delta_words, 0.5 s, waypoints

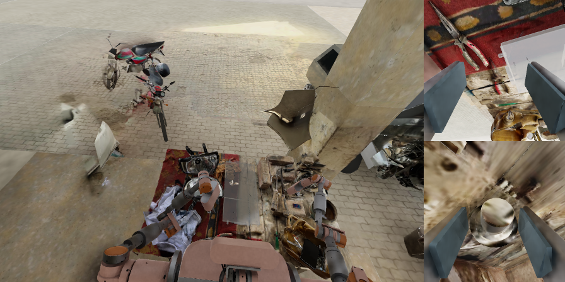R 604 1229 663, -25 95 19, -82 -11 -56, 44. L 53 1036 453, 24 96 -12, 43 1 90, 51. Camera 1250, 2 72 69, 100 -3 0

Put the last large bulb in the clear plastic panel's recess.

R right 0 close 14 L right 0 close 1
